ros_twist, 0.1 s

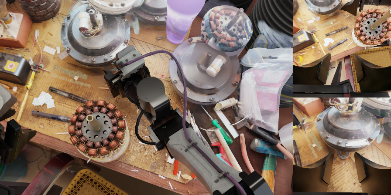R 412 185 39, 53 84 -15, 85 -53 -2, 53. L 184 278 177, 74 -27 -62, -35 -93 -2, 60. Camera 153 -3 748, 28 11 -95, 35 -94 0

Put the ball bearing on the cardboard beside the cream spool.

right_twist: {linear: {x: 0.027, y: 0.023, z: -0.026}, angular: {x: 0.00, y: 0.00, z: 0.00}}
right_gripper: {position: 0.053}
left_twist: {linear: {x: 0.000, y: 0.000, z: 0.000}, angular: {x: 0.00, y: 0.00, z: 0.00}}
left_gripper: {position: 0.060}
